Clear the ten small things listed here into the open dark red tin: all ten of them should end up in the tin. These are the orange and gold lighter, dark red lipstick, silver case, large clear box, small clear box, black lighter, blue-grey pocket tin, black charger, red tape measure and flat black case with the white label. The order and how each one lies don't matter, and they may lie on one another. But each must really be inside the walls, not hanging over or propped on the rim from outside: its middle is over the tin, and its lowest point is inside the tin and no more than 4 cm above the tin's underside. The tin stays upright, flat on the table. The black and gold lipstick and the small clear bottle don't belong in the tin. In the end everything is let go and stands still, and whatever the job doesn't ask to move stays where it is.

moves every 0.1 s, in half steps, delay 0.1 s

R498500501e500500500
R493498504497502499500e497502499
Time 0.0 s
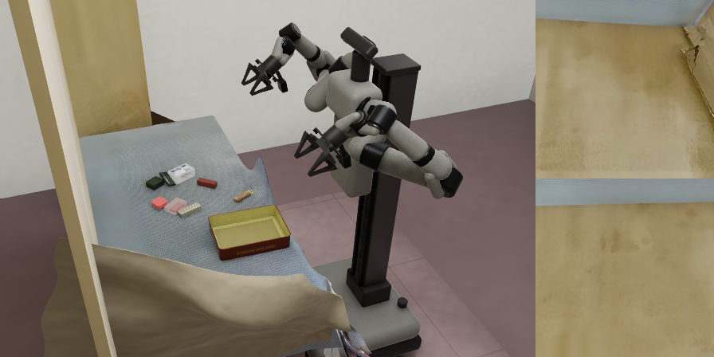C535 R478727707428563470536496407089e555741773 L523728587426562473537503407089e625741589

R488496507495504498500e496504500
R480494509490506499500e493504499
R473490513487508498500e488506500
R466488517485508497500e483506498
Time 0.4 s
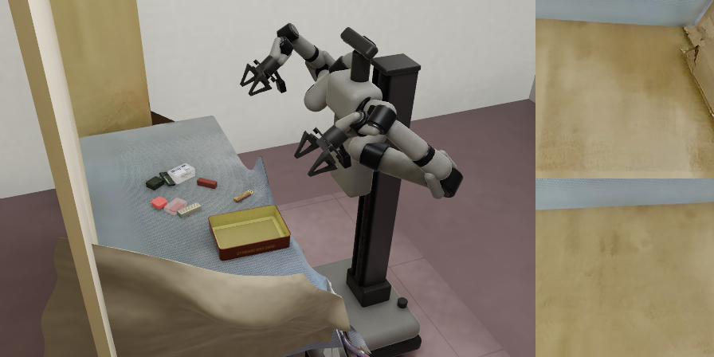C535 R476728707430564468535492407089e554741773 L523728587426562473537503407089e625741589

R461486520485510497500e481508499
R456486520482512496500e478508498
R452488520481512495500e476508497
R446490523480514493500e473508497
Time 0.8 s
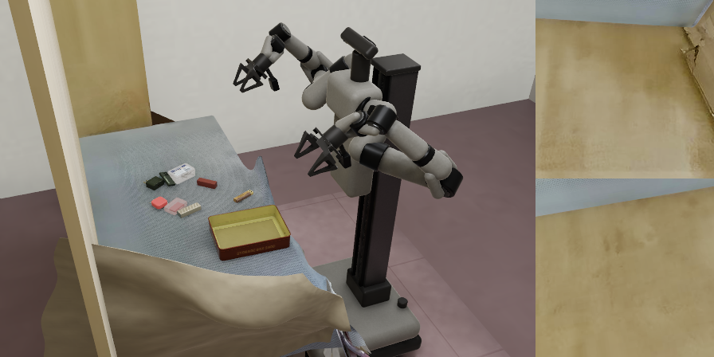C535 R468727710432563464530479407089e549743773 L523728587426562473537503407089e625741589

R445490524480514493500e470508496
R443494520479514491500e468508495
R438498521478514489500e465508494
R436502517480514488500e464506493
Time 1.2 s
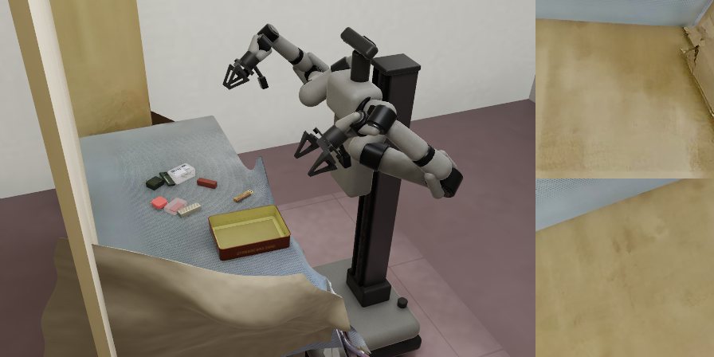C535 R457728712435564460521464409089e543744772 L523728587426562473537503407089e625741589

R435506515479514487500e462504494
R437510510481514486500e461504492
R437516505481514483500e459502488
R439520497483512482500e456500488
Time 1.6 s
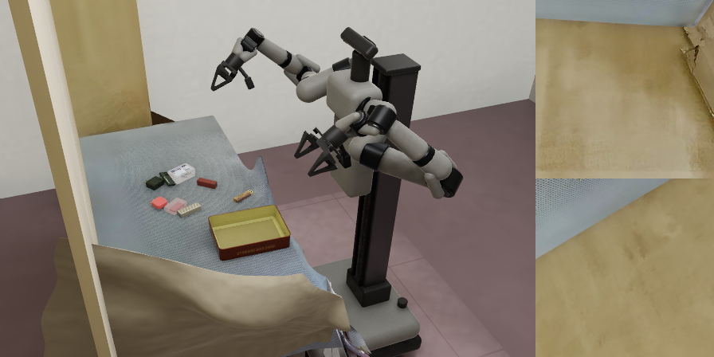C535 R445732713440567456508451413089e535744770 L523728587426562473537503407089e625741589

R439524493485510481500e456498488
R442528486487510480500e457496485
R446532482488510479500e457496485
R452536476493508479500e459494484
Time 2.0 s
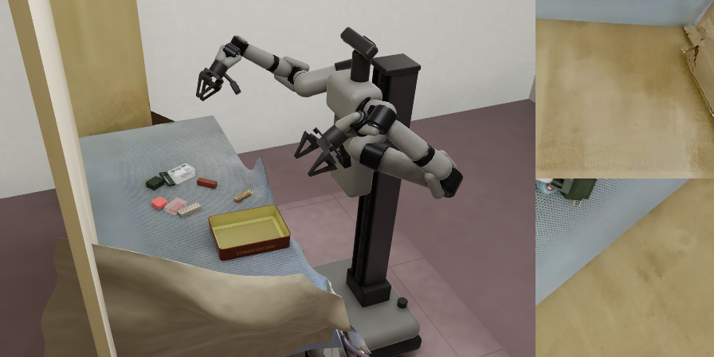C535 R434740709449572453495443418089e526743768 L523728587426562473537503407089e625741589

R457542469495508478500e458490482
R463542463497506479500e460488481
R470544462500504479500e460486481
R475546459502504478500e462484480
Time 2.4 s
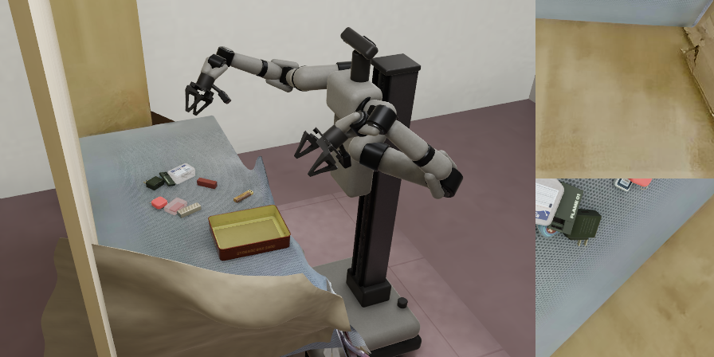C535 R428752701462579453483444419089e518741764 L523728587426562473537503407089e625741589

R483548457504504479500e463482479
R490550457509502479500e465482478
R496548459512500480500e467478477
R501546461514500483500e470478478
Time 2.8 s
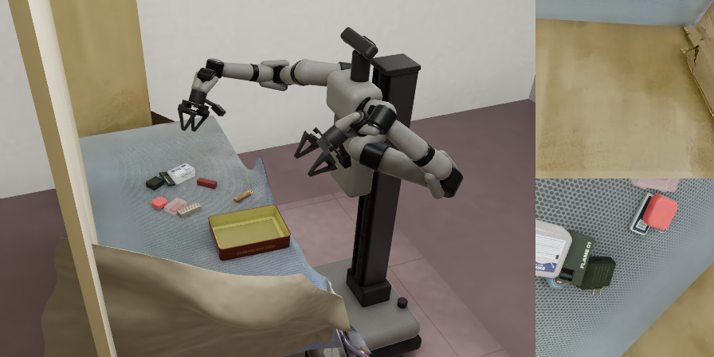C535 R427765691476588458474453416089e511737760 L523728587426562473537503407089e625741589

R506546465515500485500e473476481
R511548471516500484500e476476481
R513548479517500486500e479476482
R514542481519500489500e480476481
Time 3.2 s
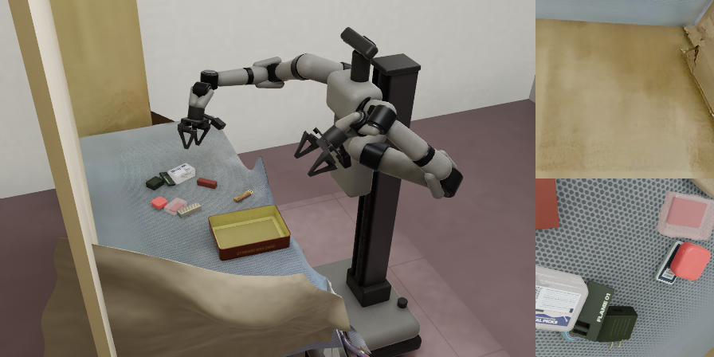C535 R431776685489594468470466411089e506732756 L523728587426562473537503407089e625741589

R516540487520500491500e481476483
R516538491518500492500e484478484
R515536498519500494500e487478484
R515532503519498494500e488480486
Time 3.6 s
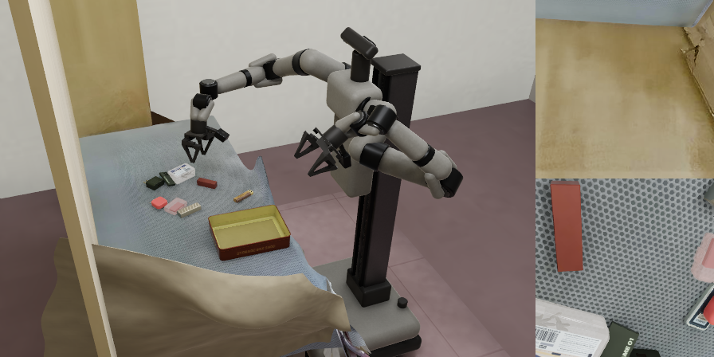C535 R437786683496598482469482407089e503728753 L523728587426562473537503407089e625741589

R514526504518498495500e490482485
R510522506517500497500e491482489
R508520507515500498500e492484490
R507518508512500500500e495488491
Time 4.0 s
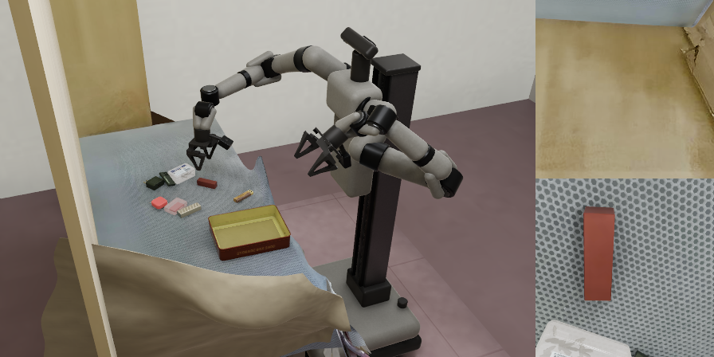C535 R441792684501600493471494404089e502724751 L523728587426562473537503407089e625741589

R504514507510500501500e496490493
R501508506507500501500e497494495
R496502505e497496495
R495502503e498498497
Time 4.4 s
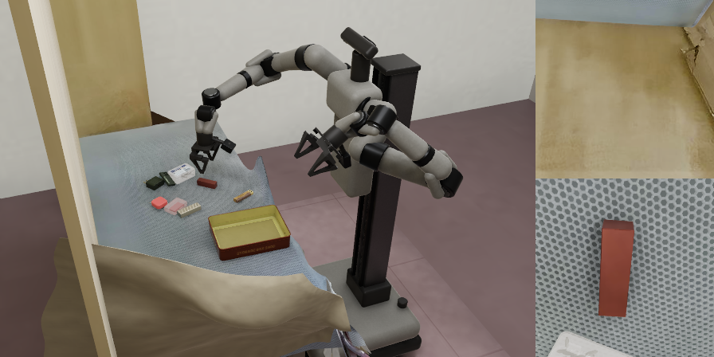C535 R442793685501600498472498404089e501723751 L523728587426562473537503407089e625741589

R497502502
R497502502
R496502500
R496502500
R496502500
R496502500
R496502500
R496502500
R496502500
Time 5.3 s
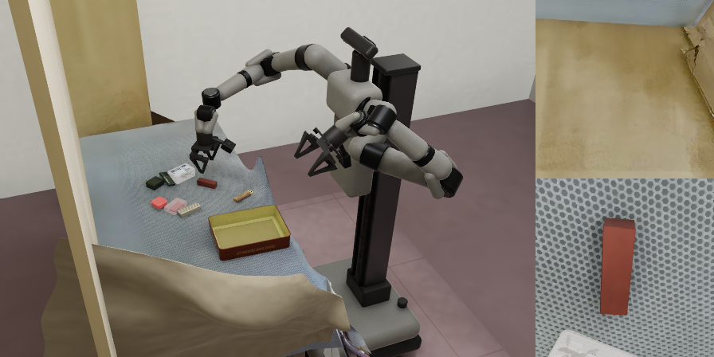C535 R442794686501600498471499404089e501723751 L523728587426562473537503407089e625741589

hold
hold
hold
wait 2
R500524504502506499464
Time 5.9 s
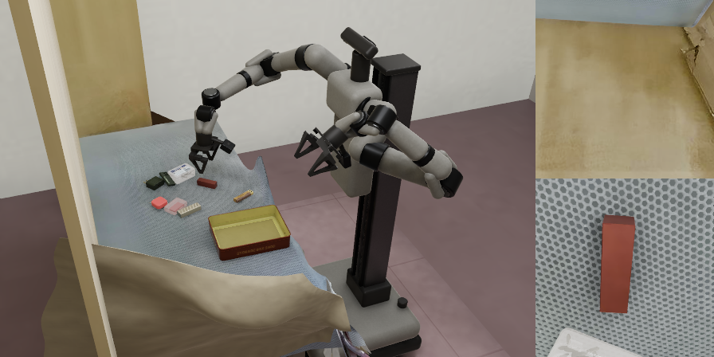C535 R442794685500600499471499404089e501723750 L523728587426562473537503407089e625741589

R500546509502510499464
R501564506499510498477
R507576505500510496500
R510570501501506497500
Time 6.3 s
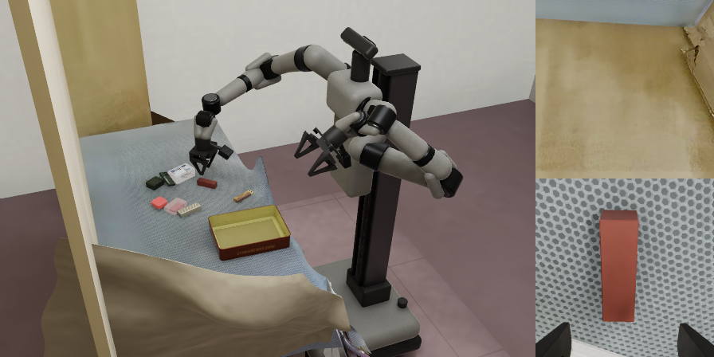C535 R440803687500600500464500407051e501727749 L523728587426562473537503407089e625741589

R509556495
R507542496
R506534499
R504520500499498498460
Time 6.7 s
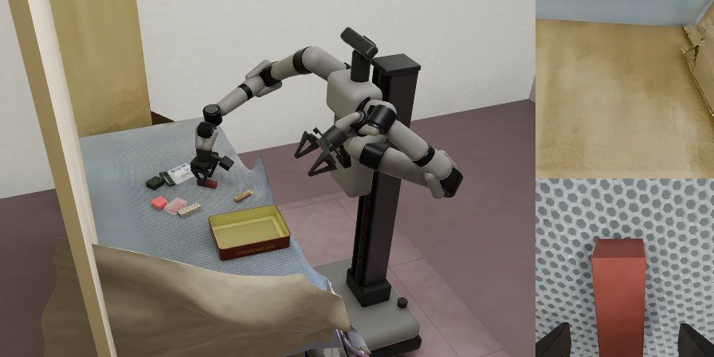C535 R440812687499600500463500407051e501731748 L523728587426562473537503407089e625741589

R505510497499498498460
R505504497499498498463
R505504497499500498480
R504504500499500498480
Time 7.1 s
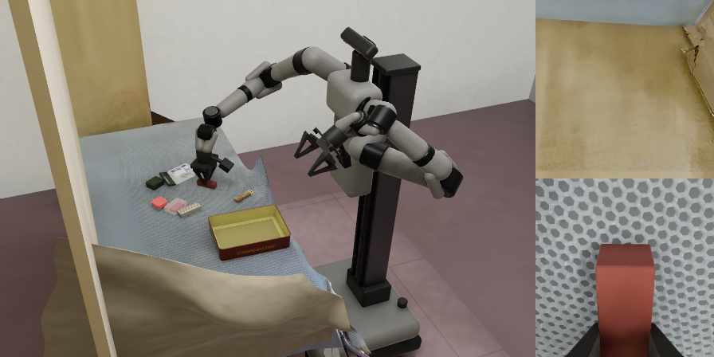C535 R440813687500600500463500407021e501732747 L523728587426562473537503407089e625741589

R504504500499500498480
R504486500
R504468500
R505448497
R500436500
R500434496
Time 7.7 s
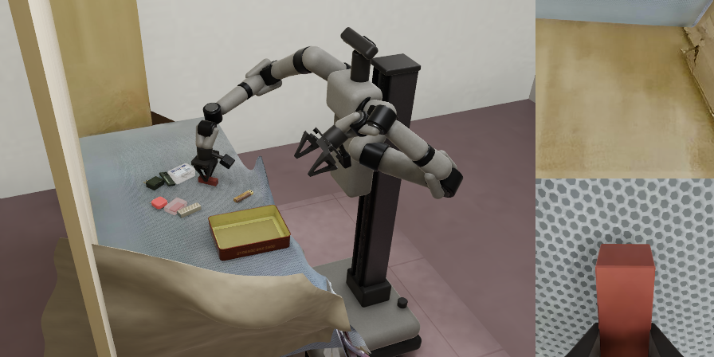C535 R441805687501600500464500407021e501729749 L523728587426562473537503407089e625741589

R503438494
R511446483
R514452476e498464501
R513472482e497474499
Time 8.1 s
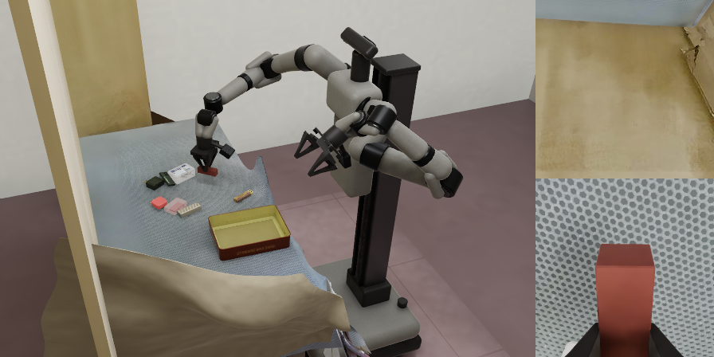C535 R443795684501600500463501407021e501724750 L523728587426562473537503407089e625741589

R503486494
R500494500
hold
hold
R502496499
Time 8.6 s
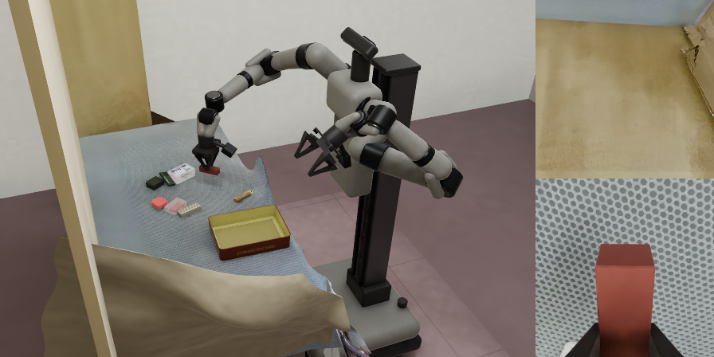C535 R444794683501600501464501407021e501721750 L523728587426562473537503407089e625741589

hold
hold
hold
hold
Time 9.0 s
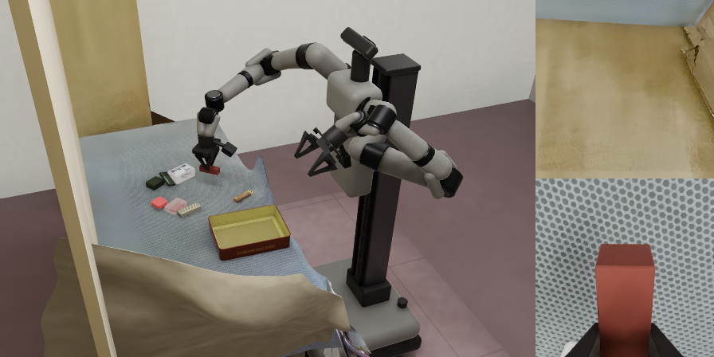C535 R444794683501600500464501407021e500721749 L523728587426562473537503407089e625741589

hold
R513500479500492500490
R528498459500486500490
R537496443500482500490
R538498437500480500490
R537498438501482502490
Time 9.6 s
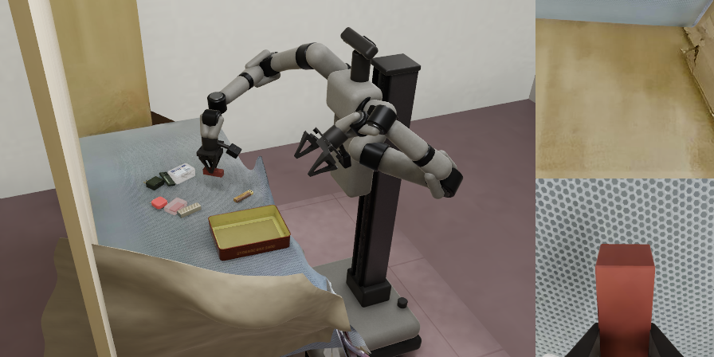C535 R450793674502600499473500404021e499722747 L523728587426562473537503407089e625741589

R536498441501482502490e486492471
R537496438500480500490e484488468
R530492438499482503490
R526494440499484503490
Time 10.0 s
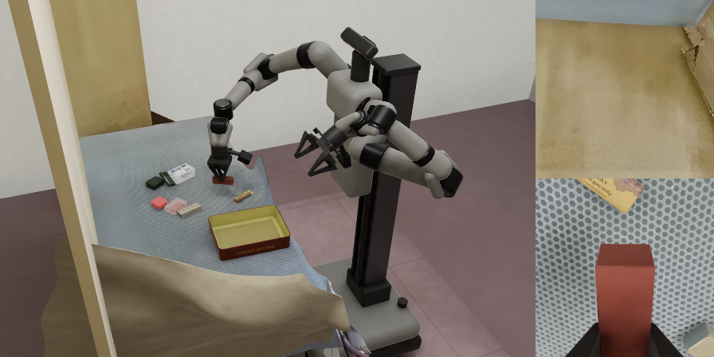C535 R458793662502600499485499401021e497723742 L523728587426562473537503407089e625741589

R532498441499482503490
R539502439501480502490e485496460
R539500439501480502490e485490456
R531496437499482503490
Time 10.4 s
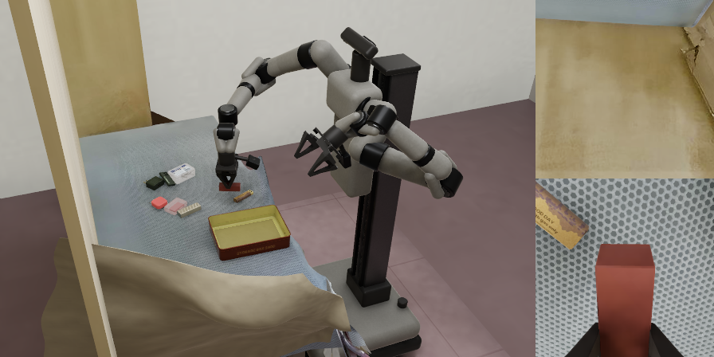C535 R467793650503600500499500400021e494724735 L523728587426562473537503407089e625741589

R530496438499484503490
R532500441499482503490
R536502441501480502490e487490448
R535504444503480501490e488484445
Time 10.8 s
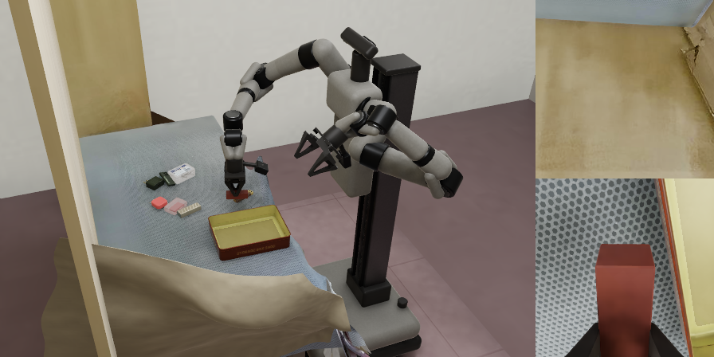C535 R473793639502600499509499400021e492725726 L523728587426562473537503407089e625741589

R534496438499480503490
R537498434498482501490
R537504438500482500490
R535514444501480502490e498494439
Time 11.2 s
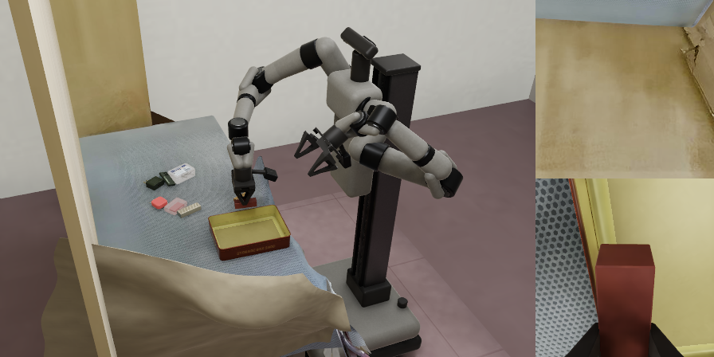C535 R480792626502600498521498402021e490724715 L523728587426562473537503407089e625741589

R538522445501480502490e500492438
R532528446499486503490
R527534446498492501490
R522550465
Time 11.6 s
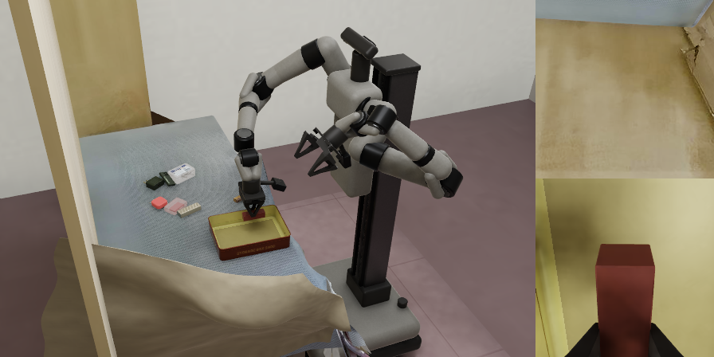C535 R486797616501600499530499405021e491726705 L523728587426562473537503407089e625741589

R518564479e509524467
R512564493e508518477
R503554498
R503538496
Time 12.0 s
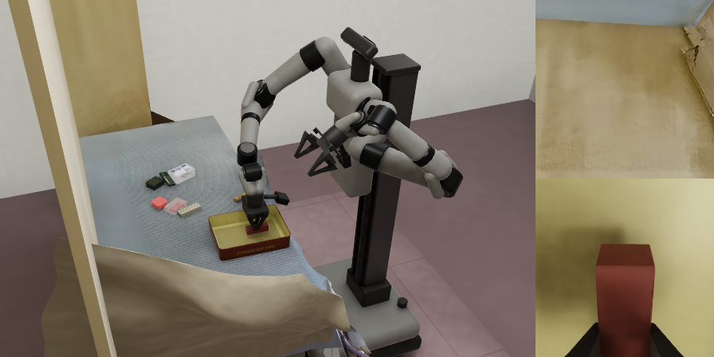C535 R488808613502600499530499405021e492729700 L523728587426562473537503407089e625741589

R503530496
R504520500501498502514
R504512503501498502510
R502506499501498502509
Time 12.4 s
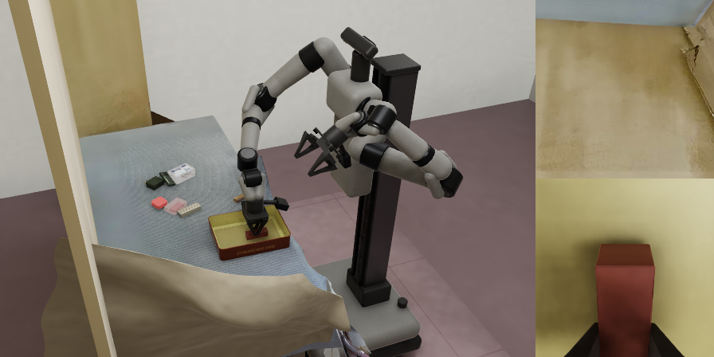C535 R488811613502600499530499405029e493731699 L523728587426562473537503407089e625741589

R502506499
R502506499
R500506500
R499484503
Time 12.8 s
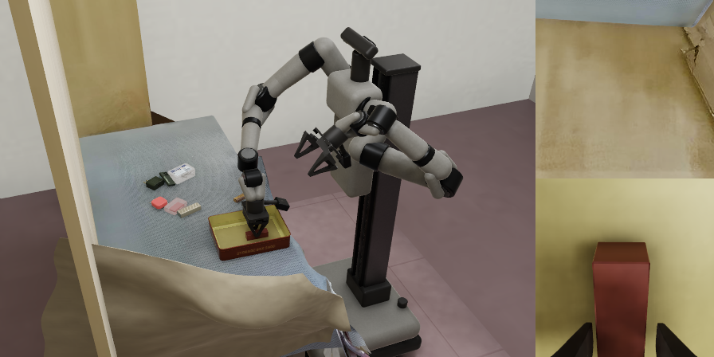C535 R488811613501600499530499405030e492731699 L523728587426562473537503407089e625741589

R501458502
R503438501
R494430501
R491428500499502503516
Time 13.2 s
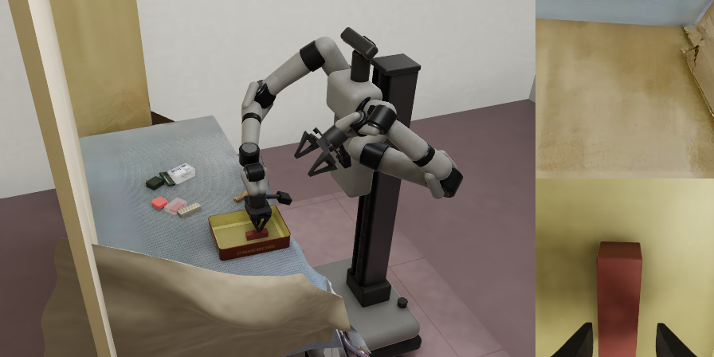C535 R490802613502600500532499405030e492727700 L523728587426562473537503407089e625741589

R495430503501500502516
R497458502500500500509
R494486501e497478499
R498500505e499486498
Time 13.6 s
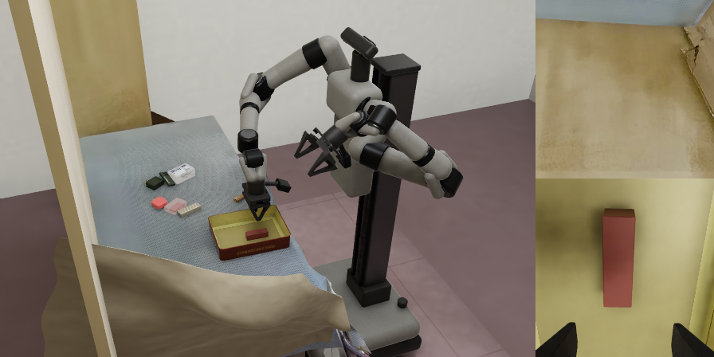C535 R489792612502600498532498405045e491722702 L523728587426562473537503407089e625741589

R497500504
hold
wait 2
R492502502501500502500e500496500
R475508505497500506500e500490504
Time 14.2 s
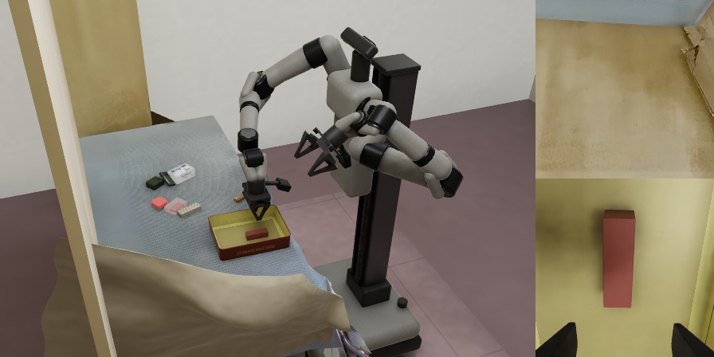C535 R489792613501600499532498405045e490721702 L523728587426562473537503407089e625741589

R455516509493498513500e499484510
R430522523490494519500e499476519
R413520532489492522500e497470524
R401518544489490525500e499464528
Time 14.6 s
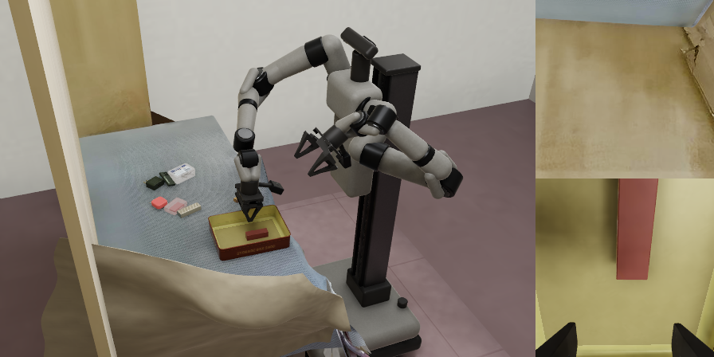C535 R477796615492599490535494406045e490717705 L523728587426562473537503407089e625741589

R395512554489486525500e500460530
R395508567492482523500e503458530
R397500578496480521500e506458531
R406494586498480517500e506458531
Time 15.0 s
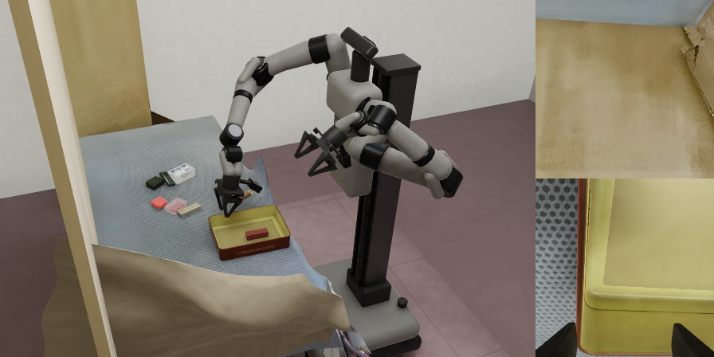C535 R457798627478596481547493412045e491709711 L523728587426562473537503407089e625741589

R418490591501482513500e509460532
R428486593503484510500e509462529
R444484588504484507500e509466525
R456484577506488506500e510470522
